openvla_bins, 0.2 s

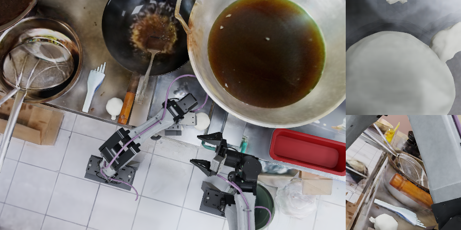R 82 118 1048, -97 -25 1, 23 -89 -39, 89. L 0 23 1329, -1 15 99, 1 99 -15, 88. Camera 1384, 0 -12 -99

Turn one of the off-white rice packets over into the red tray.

128 128 128 128 128 128 255 129 128 135 128 128 128 254
